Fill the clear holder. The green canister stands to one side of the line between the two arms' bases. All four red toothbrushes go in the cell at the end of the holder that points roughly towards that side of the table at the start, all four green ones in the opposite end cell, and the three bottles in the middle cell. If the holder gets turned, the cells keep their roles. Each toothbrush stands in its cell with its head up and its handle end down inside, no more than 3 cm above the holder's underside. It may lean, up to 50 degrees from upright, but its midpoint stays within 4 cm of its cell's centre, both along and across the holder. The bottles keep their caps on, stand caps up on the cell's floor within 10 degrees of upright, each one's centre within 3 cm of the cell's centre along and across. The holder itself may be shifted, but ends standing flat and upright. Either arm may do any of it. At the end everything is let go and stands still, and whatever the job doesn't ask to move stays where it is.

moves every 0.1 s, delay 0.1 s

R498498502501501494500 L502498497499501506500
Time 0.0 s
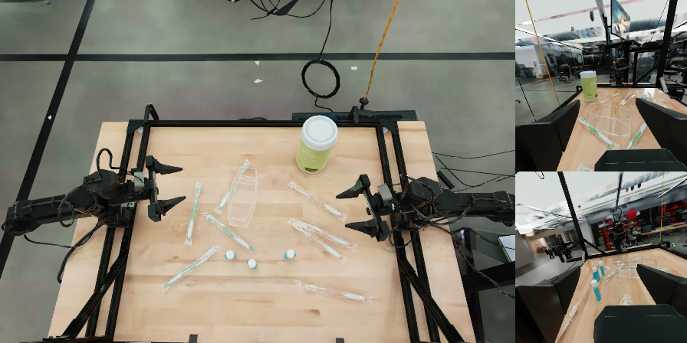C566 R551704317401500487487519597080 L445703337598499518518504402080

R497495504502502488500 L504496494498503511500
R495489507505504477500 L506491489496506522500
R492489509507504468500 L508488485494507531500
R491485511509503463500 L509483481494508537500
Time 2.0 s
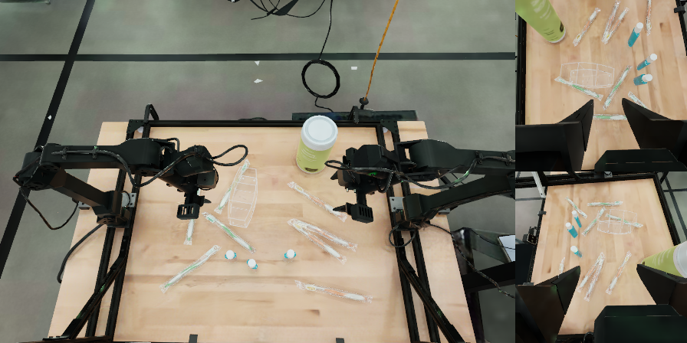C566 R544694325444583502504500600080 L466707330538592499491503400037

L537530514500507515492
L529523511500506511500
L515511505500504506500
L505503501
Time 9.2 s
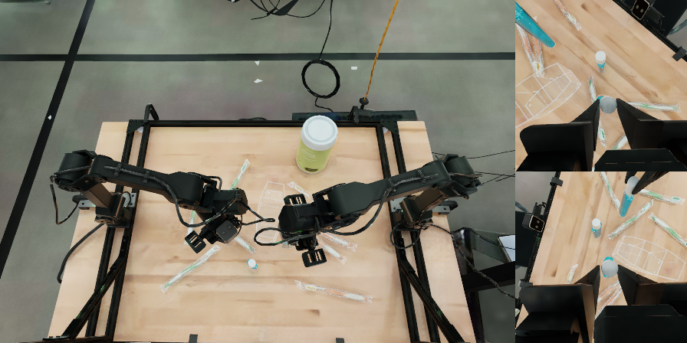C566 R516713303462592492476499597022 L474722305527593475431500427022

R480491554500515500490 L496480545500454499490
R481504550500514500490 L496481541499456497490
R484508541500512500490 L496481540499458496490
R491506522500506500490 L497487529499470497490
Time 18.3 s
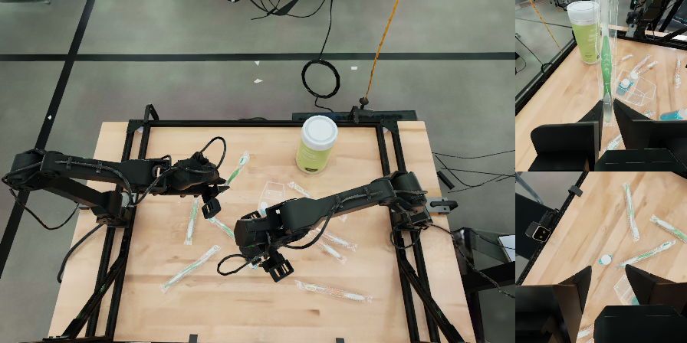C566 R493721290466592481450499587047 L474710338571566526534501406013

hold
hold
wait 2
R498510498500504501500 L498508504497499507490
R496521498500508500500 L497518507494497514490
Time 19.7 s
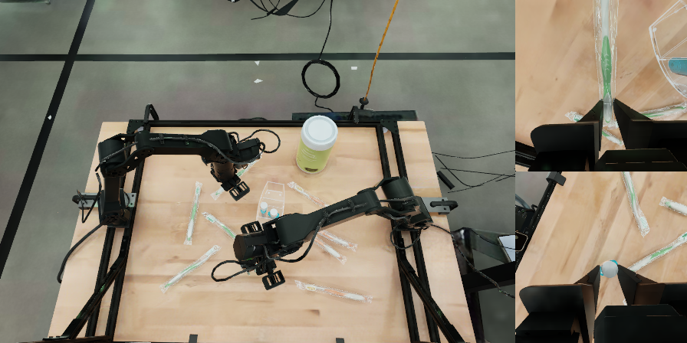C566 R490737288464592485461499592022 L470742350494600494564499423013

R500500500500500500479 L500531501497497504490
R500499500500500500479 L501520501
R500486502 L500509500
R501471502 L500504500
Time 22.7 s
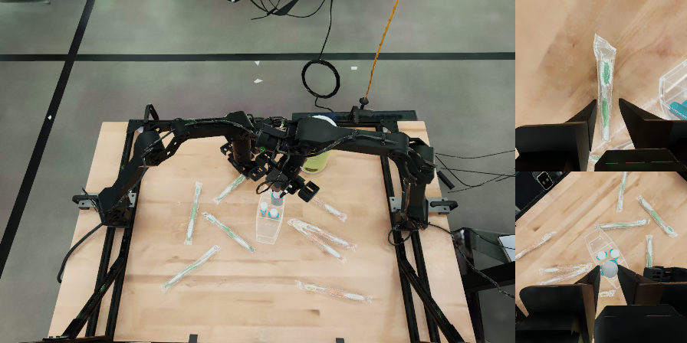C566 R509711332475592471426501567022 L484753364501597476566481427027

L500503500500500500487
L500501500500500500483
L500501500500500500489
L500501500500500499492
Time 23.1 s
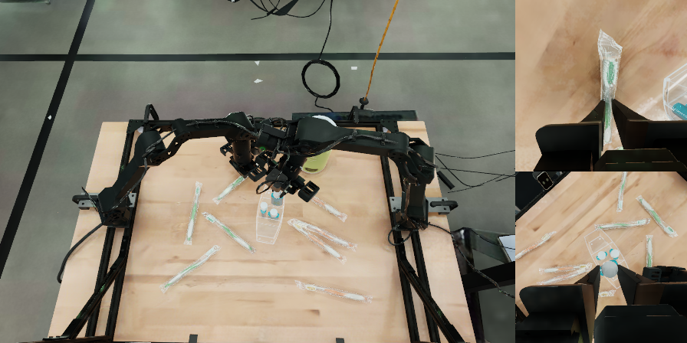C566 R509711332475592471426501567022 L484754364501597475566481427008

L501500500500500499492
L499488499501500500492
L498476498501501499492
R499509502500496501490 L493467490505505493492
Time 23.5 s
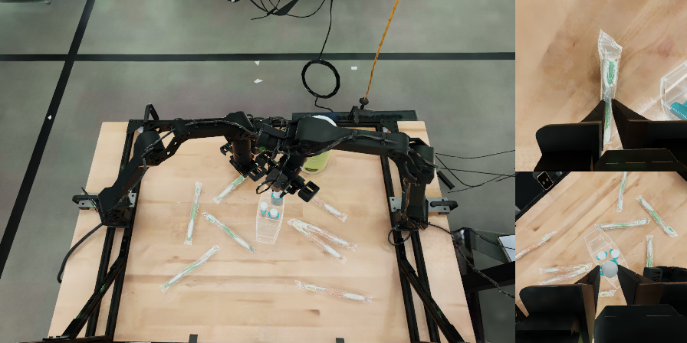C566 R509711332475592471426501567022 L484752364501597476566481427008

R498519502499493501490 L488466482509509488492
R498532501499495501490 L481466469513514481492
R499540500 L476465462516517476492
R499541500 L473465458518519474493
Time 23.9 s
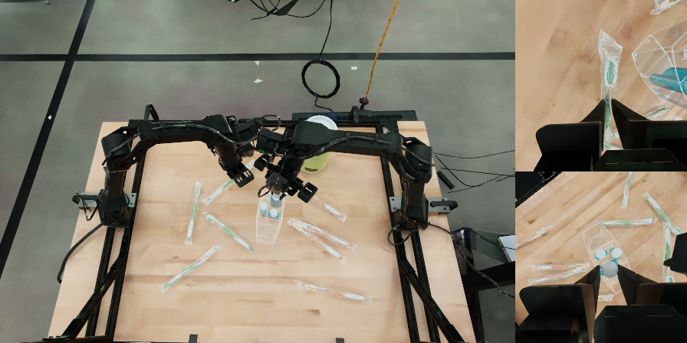C566 R509720332475592469422500562022 L477738355517598487551480416008

R499538500 L473464458518520473492
R499528500 L474462458517520473493
R500518499 L474462458516520472492
R500507500 L476465461514519474492
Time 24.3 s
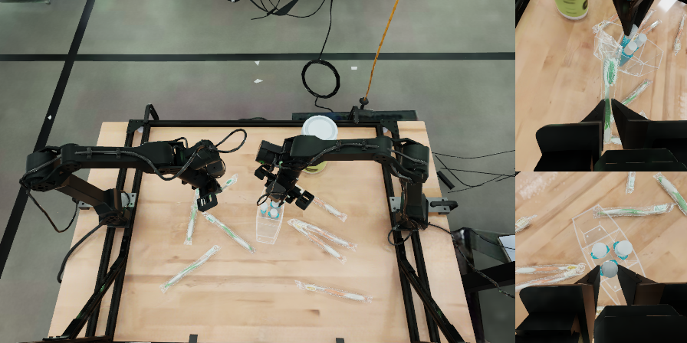C566 R509733332475592469422500563022 L466722337551586499518488402008

R500503499 L478468465512518476492
R500501500500500500514 L484476475508513482492
R500500500500500500507 L490484483505509488492
R500500499500500500505 L495493493502504494492
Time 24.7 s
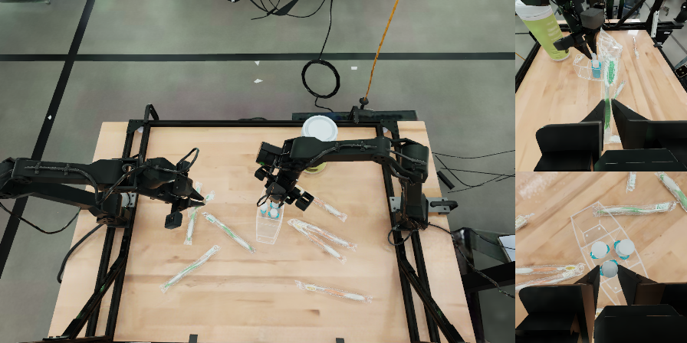C566 R509734332475592469422500563026 L458711325574567496494500400008

L499498497
R502488501
R503477503
R506478500500507496500
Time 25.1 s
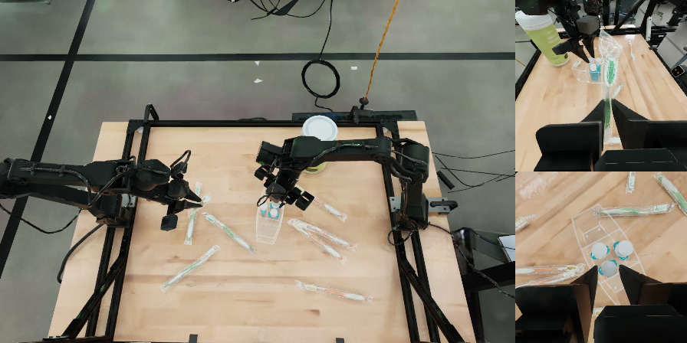C566 R509730333475592469422500563029 L457710324576565495492501400008

R511488495499514492500
R518501487498526486500
R524507482498535482500
R528512479499541481500
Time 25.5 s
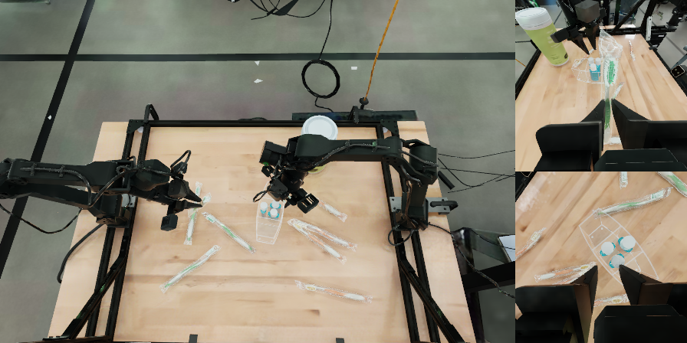C566 R514728330480594473441510580029 L457710324576565495492501400008

R528512478500542482500
R529512477502543483500
R529512478505544484500
R531512477507545487500
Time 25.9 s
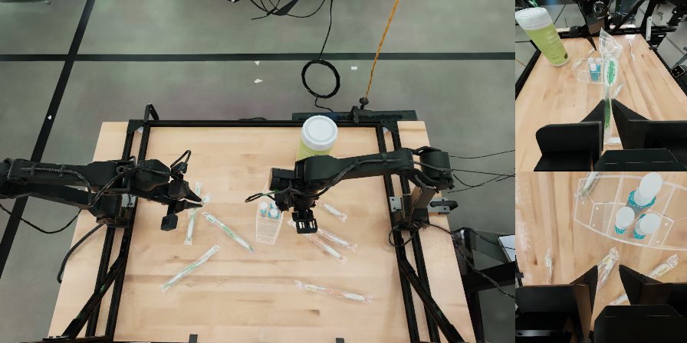C566 R527733320493599486507515599029 L457710324576565495492501400008

R531512477508545489500
R526510480508536493500
R519508485507528496500
R510504492504514499500
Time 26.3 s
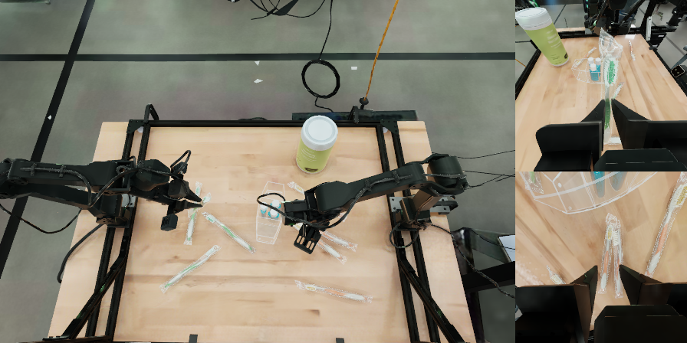C566 R537737312500600498553502585029 L457710324576565495492501400008

R503501497501504500500
hold
hold
hold
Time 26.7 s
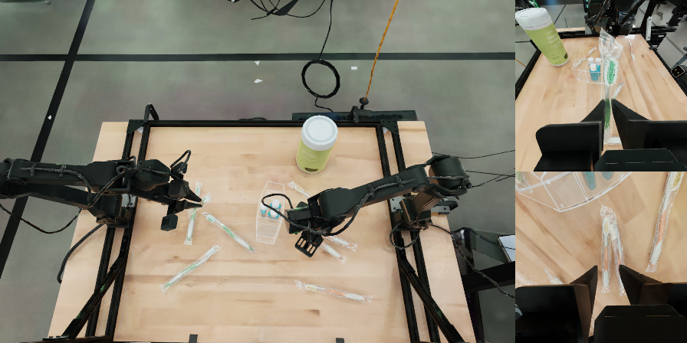C566 R539738311501600500559499581029 L457710324576565495492501400008

hold
R497510502 L510492500499499497492
R494521505500501500500 L520484499499499493492
R494531505 L536471498498499487492
R494534505500501500500 L546463497497499482492
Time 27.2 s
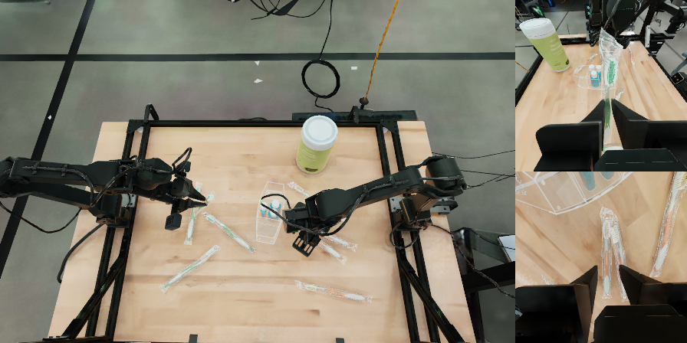C566 R537743312500600500560500580029 L463706323580560495493501400008

R497530503 L554459496496499479492
R498526501 L557460496495499478492
R499516500500500500492 L552475497495499480492
R500509500500500500492 L545489497496499483492
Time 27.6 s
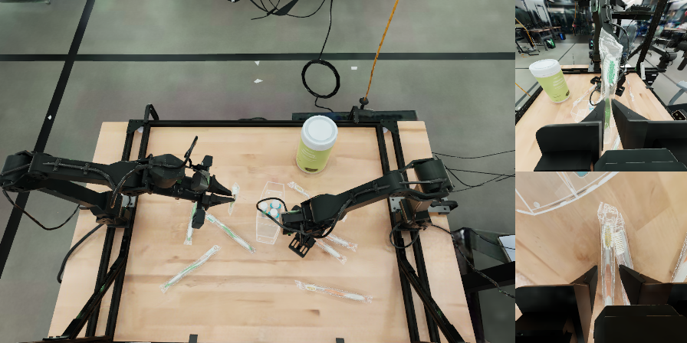C566 R536754313500600500561500579027 L484691322594535493494496400008

R500504500500500500474 L533511497497500488492
R501502500500500500478 L524528498498500491492
R501501500500500500490 L514541500499500495492
R501501500500500499494 L509545501499500496492
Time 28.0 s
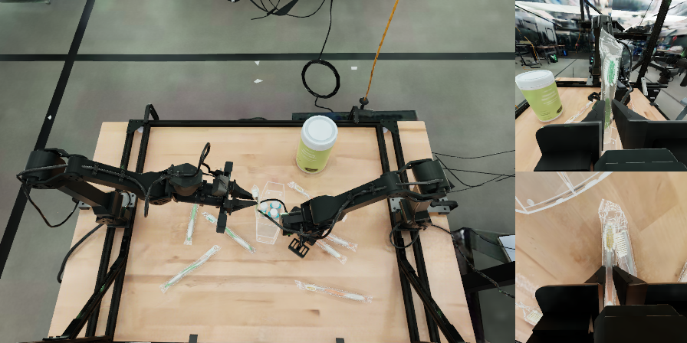C566 R536756313500600500561500579007 L497697321598519493494493400008

R500487501500500500494 L504544501
R500474502500500501494 L501541502
R495459512501494512494 L500537502
R491452521502489522494 L499536501
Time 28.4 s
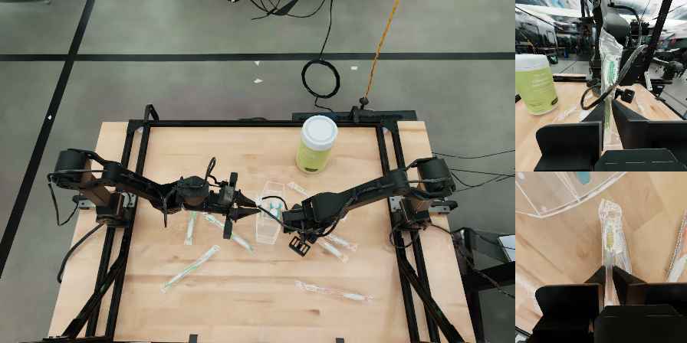C566 R536746315495600500559503580007 L498716321598516492493493400008

R487448531507485530494 L500525501
R485446534510484534494 L500516501
R484446536516485535494 L500507501
R484445537520486534494 L500503501
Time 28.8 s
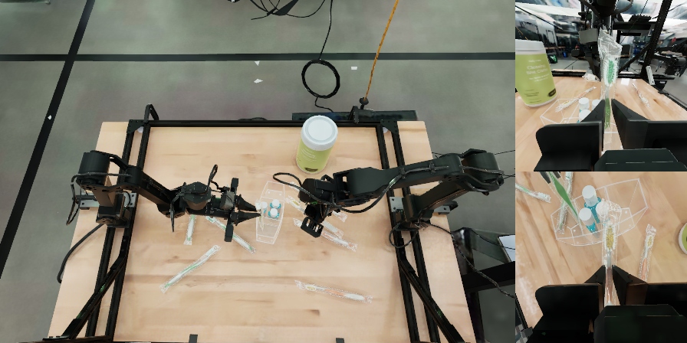C566 R531727326457590506539513591007 L498723321598516492493493400008

R487455529519490527494 L500500500500500500521
R490464525517494521494 L500501500500500500521
R496482512509497511494 L500500500500500500517
R499494505503500504494
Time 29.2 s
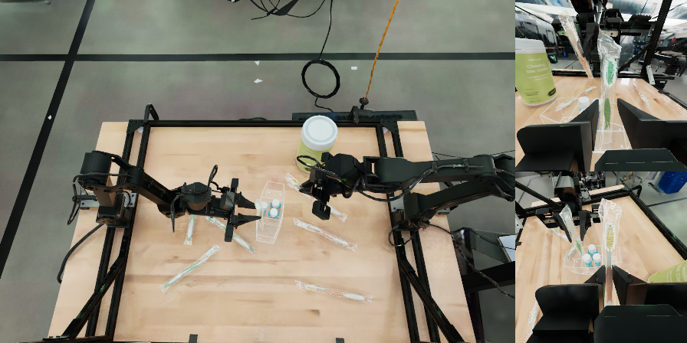C566 R526711337428567517524501597007 L498724321598516492493493400026

L488499501
L477497502
L469501503493499509500
L466505504487497518500
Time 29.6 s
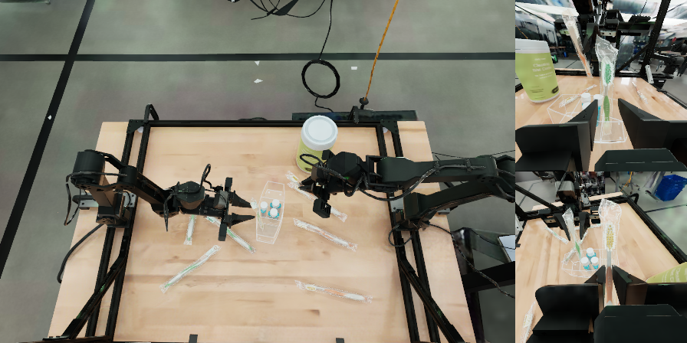C566 R526710337426565518524501597007 L492723322598517493494492401028

L463511505480493528500
L463513505476490532500
L463513506475486533500
L463512506476484533500
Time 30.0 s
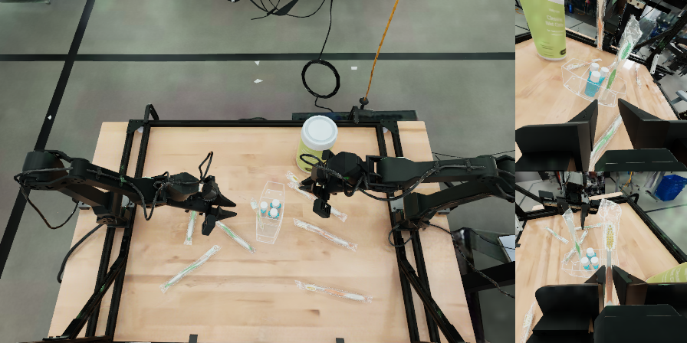C566 R526710337426565518524501597007 L478727325585552494514466407028

L463511505477481533505
L463511506478479533505
L464510505481476533500
L464509506482475532500
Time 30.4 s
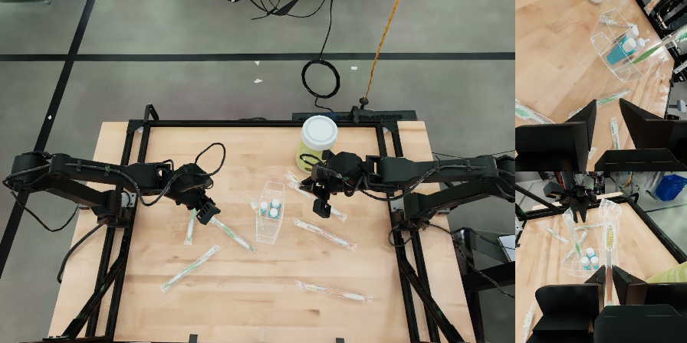C566 R526710338426565518524501597007 L463731328555583493556456430032

L464510505485474532500
L465509505486472531500
L468508503489474529500
L472507504491475527500
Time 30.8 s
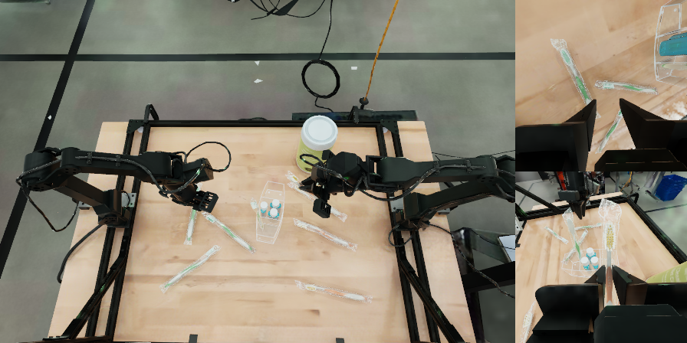C566 R526710338426565518524501597007 L449735330518598488591479465032

L480505503494483519500
L487503501496489512500
L495501500499495504500
hold
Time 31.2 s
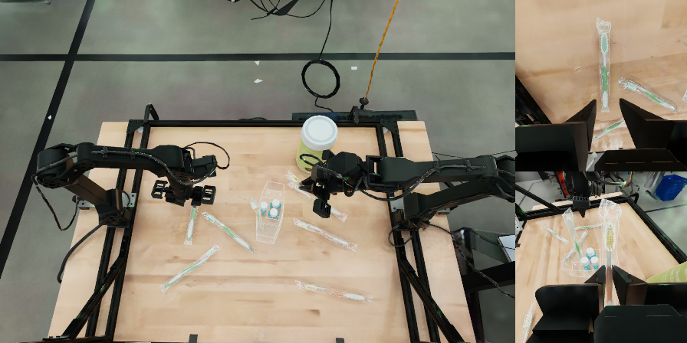C566 R526710338426565518524501597007 L442737331498599483599500487032

hold
hold
hold
R491495505502501506494
R482491510504503512494
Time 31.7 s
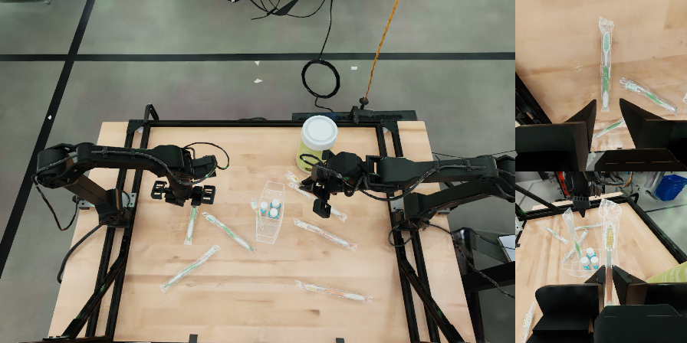C566 R525710338426565518524501597007 L442737331498599483599500488032

R467482520507507523494
R457477527509509530494
R458480527508509530494
R464488524506508526494
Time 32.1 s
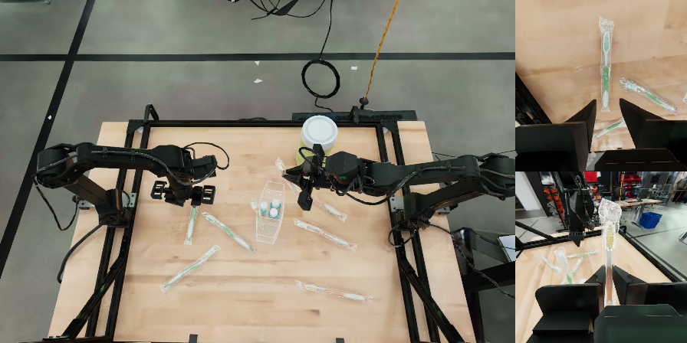C566 R512703346412536531533500594007 L442737331498599483599500488032

R476505516504506517494
R485519511502504510494
R493531505501501504494
R496537503
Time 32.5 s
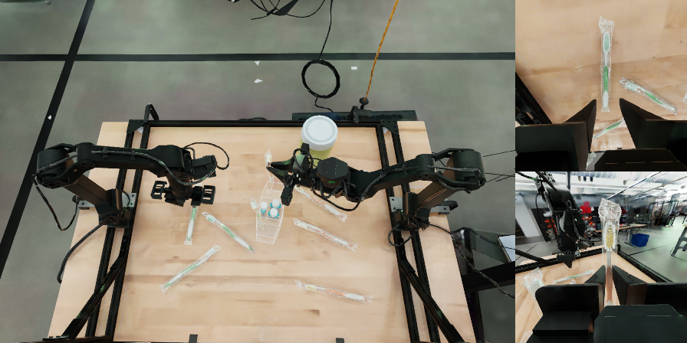C566 R503707352409515539539503592007 L442737331498599483599500488032

R498535502
R498533502
R498524502
R499516501
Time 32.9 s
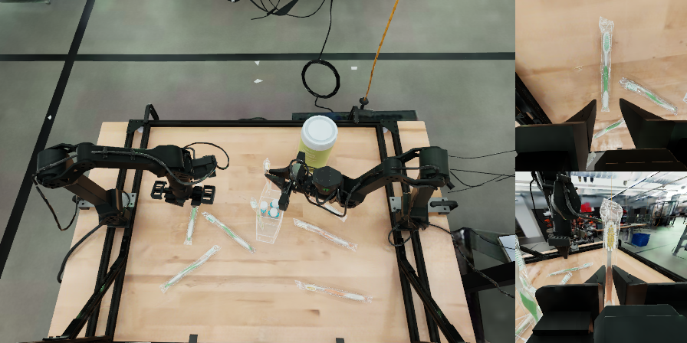C566 R502721353409514538539503592007 L442737331498599483599500488032

R500506501
hold
R500500501500500501523
R500501500500500501523
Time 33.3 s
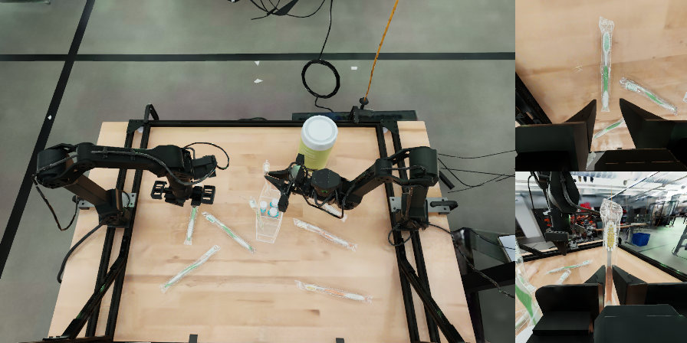C566 R502723353409514538539503592011 L442737331498599483599500488032

R500501500500500500517
hold
R510498496
R520496492
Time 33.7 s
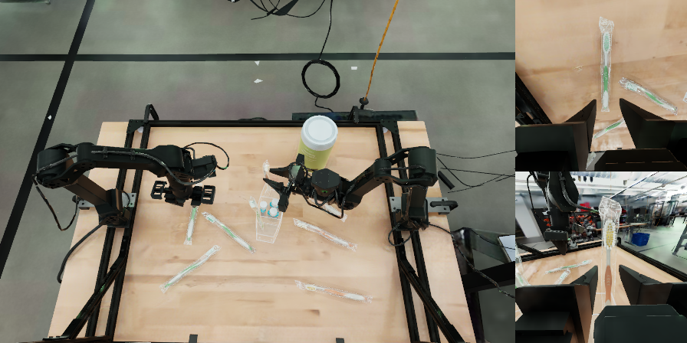C566 R503724353409514538539503592028 L442737331498599483599500488032

R523490490499500498500
R520483491498500496500
R515467491496498492500
R513455491495497489500
